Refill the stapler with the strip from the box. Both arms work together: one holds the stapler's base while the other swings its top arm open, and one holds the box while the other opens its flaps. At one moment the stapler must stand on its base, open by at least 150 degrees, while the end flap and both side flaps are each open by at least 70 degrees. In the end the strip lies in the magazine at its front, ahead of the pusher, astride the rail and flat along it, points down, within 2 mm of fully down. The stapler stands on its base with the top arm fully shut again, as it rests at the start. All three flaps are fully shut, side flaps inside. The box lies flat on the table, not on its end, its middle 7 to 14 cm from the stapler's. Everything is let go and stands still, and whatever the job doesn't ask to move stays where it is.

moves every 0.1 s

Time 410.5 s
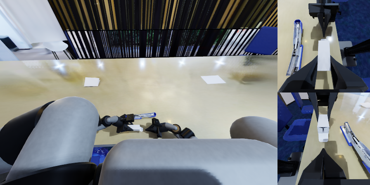C547 R510662312410543503503499600000e589603237 L490653313571571499498500400031e412564256

R480500501
R487489503
R495483502
R500482501
R501482500 L501499501
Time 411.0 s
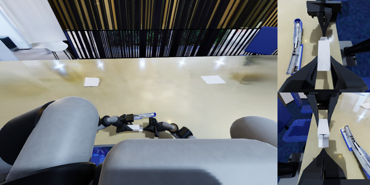C547 R506658312410543503503498600000e589603236 L489653313570571499499500400031e412564256

R498481500 L502499500
R495483499 L502498500
R492489499 L502498500
R490494499 L502499500
R488497499 L501499500
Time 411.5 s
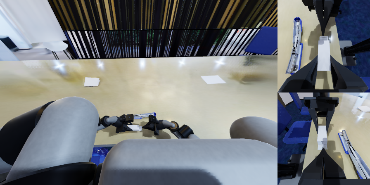C547 R504653313410543504504498600000e590602236 L489653313570572499499500400031e412564256

R487497498 L502498501
R486498498 L503497501
R485497498 L504496501
R487495498 L506495500
R492498498 L508494500
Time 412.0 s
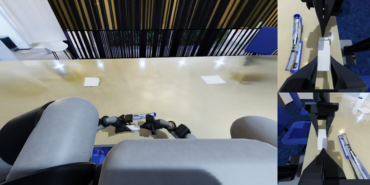C547 R500652313410542504503497600000e589603237 L488654313569572500500500400031e412564256

R501500498 L508494499
R506499498
R507498498
R505500497
R504498498 L495502500
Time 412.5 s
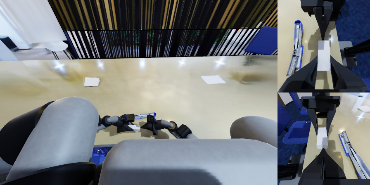C547 R503653313410543504504499600000e590602236 L491652313571570499498501400031e412565256

R505496498 L495502500
R507496498 L496502500
R506496497 L498501500
R503497497 L498500500
R500498497
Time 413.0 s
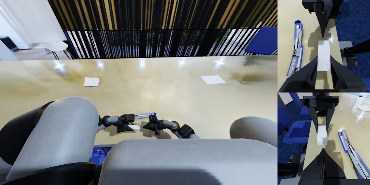C547 R506653313410543504504499600000e591601236 L491652313571570499498501400031e412565256

R499497498
R499497498
R499497498
R499497498
R499498498
R499498499
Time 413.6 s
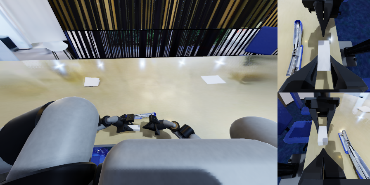C547 R506652313410543504503498600000e592601236 L490652313571570499498501400031e412565256

hold
hold
R513500506 L497505503
R527502512499499501500 L495511505500499501490
R536506516 L495513506
R535505516 L498510505
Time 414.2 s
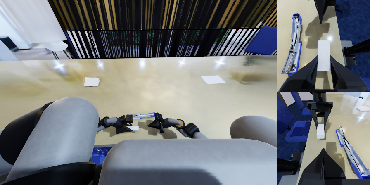C547 R515653316409541502502499600000e594600238 L488657314570571500501499400031e413567256

R532502516500499501500 L497510506
R533504516 L498510504
R534504517499500501500 L500508503
R533502517 L500507502
R533502518 L500507502
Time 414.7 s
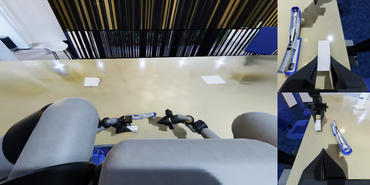C547 R532655323408539500500501600000e596598244 L487662315570571500501499400031e415571256

R530503520500500501500 L500507502
R530505522500500502500 L501506502
R522502521 L502504502
R506505521 L501503501
R493509520 L501502501
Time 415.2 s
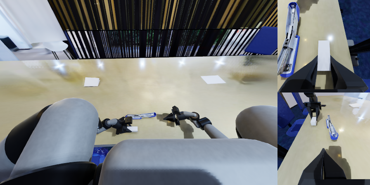C547 R544659332408539500501501600000e594598253 L487665315570571500501499400031e416573256

R489510518 L500501502
R491504511 L501500501
R493503509 L501500501
R494505509 L501501501
R493505509e494497516
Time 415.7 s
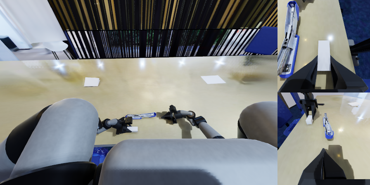C547 R541663337408538500501501600000e589599260 L487666316570571500500499400031e417574256

R493503508e495496515
R495502509 L500500501
R494502509
R494503509 L500501500
R494502507
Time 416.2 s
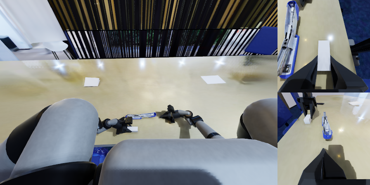C547 R539665339407538500500501600000e587599265 L487666316570571500500500400031e417574256

R496499506
R498498504
R499499502
R499499502
R499499502
R499499502
hold
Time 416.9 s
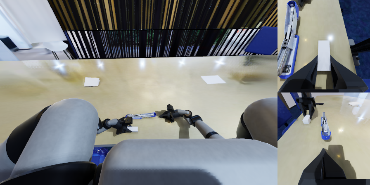C547 R539665340407538500500501600000e586599266 L487666316570571500500500400031e417575256

hold
hold
hold
L500499500500500501525
L500499500500500501525
L501499500500500500518
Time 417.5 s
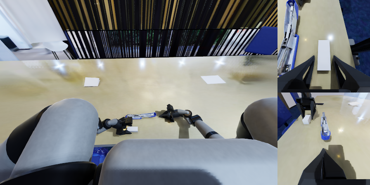C547 R539665340407538500500501600000e586599266 L486666316570572500500500400053e417574256

hold
L501498500
L501498500
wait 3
L487481502
L474464502
L465473512500499497500
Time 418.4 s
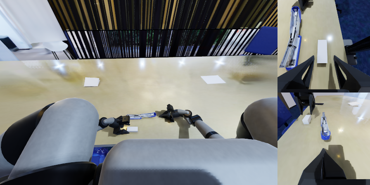C547 R539665340407538500500501600000e586599266 L481659316571570499499499400055e414569256

L465487523501499493500
L472497522499499492500
L482501522499500490500
L486503527500500488500
L488504528500499489500
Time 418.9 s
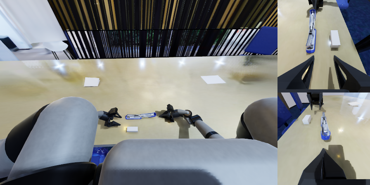C547 R539665340407538500500501600000e586599266 L467659328581559499500499400055e417574259

L497502516499500493500
L506501515500500494500
L507500519501500493500
L505503518501499494500
L507503513500500495500
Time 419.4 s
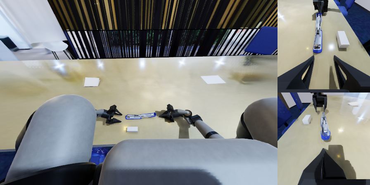C547 R539665340407538500500501600000e586599266 L468661335586550499500498400055e426584264

L506502510500501497500
L504500510501500498500
L503500509501500498500
L501502507500500498500
L502502507500501497500
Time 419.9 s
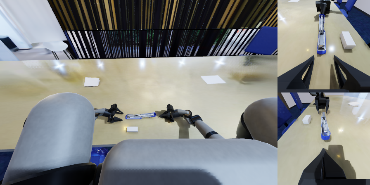C547 R539665340407538500500501600000e586599266 L469663339588547500501498400055e431587268

L503500507
L504499505
L502498502
L499499501
L498499500
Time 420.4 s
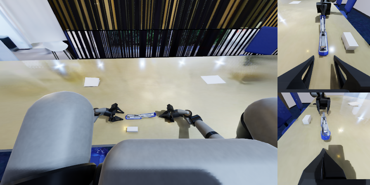C547 R539665340407538500500501600000e586599266 L470663341589545499500499400055e434589271

L498499500
hold
L499499500
L500499500
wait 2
R497501500 L507502500
R494501501 L513503501
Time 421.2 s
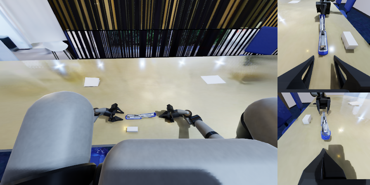C547 R538666340408538500500501600000e585599266 L470664341589546499499499400055e435589271

R493500503 L516503502500499499500
R495499503 L513502502
R495500503 L510503501
R494501503 L508504501
R493500504e497496508 L509504500
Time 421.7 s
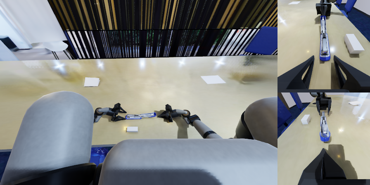C547 R536666341408538500500501600000e584599267 L475664342589545499499500400055e436590272

R495499503e499496507 L506503500
R496499503 L504503500
R495500504 L505503500
R494501504 L505503500
R495500503 L504502501
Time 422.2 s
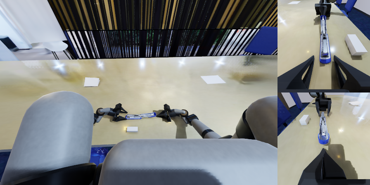C547 R533667342407538500500501600000e583598269 L477665342589545499499500400055e437590272

R498500501 L502501500
hold
hold
hold
hold
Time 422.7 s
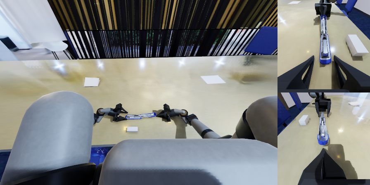C547 R533667342407538500500500600000e583598270 L477665342589545500500500400055e437591272

hold
hold
L501501498500499500460
L502501496500498500460
R495499500 L501500496500499500460
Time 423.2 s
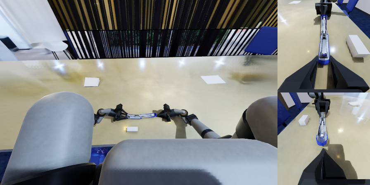C547 R533667342407538501501500600000e583598269 L478666342589545501501500400033e437591271

R490498500 L499500497500500500468
R489485500 L499500499500500500468
R492475499 L499500499500500500468
R494469498
R493469498499499498500
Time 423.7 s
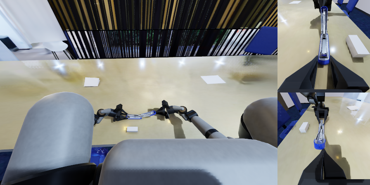C547 R528656343408538501501499600000e589597265 L478666342589545501501500400033e436591271

R487470497499499497500
R484470498
R479474497500500498500
R476478497499500497500
R472481497
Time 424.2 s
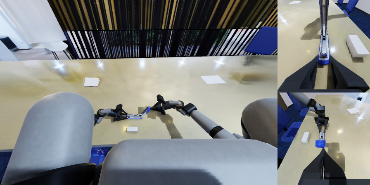C547 R518643343409542501501500600000e594594263 L478666342589545501501500400033e436591271

R470483497500499498500
R468486500500499497500
R464488500
R462492501501500498500
R462497500
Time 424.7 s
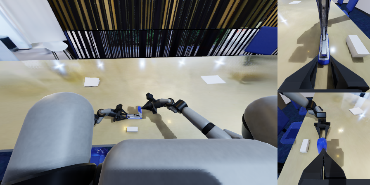C547 R502640342411546500501500600000e590595266 L478666342589545501501500400033e436591271

R463502500500499499500
R464506501500499498500
R468513502
R469515501500500498500
R474519501
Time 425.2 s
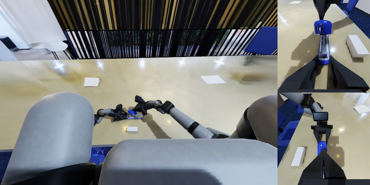C547 R486647342413550500500501600000e579598270 L478666342589545501501500400033e436591271

R476518500500500499500
R483516501
R486512500501499499500
R491509500
R493507499
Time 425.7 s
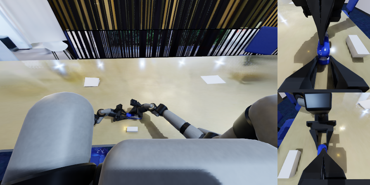C547 R480656342414552500500500600000e572600272 L478666342589545501501500400033e436591271

R495505500
R497507500
R498508499
R499510499
R500507498
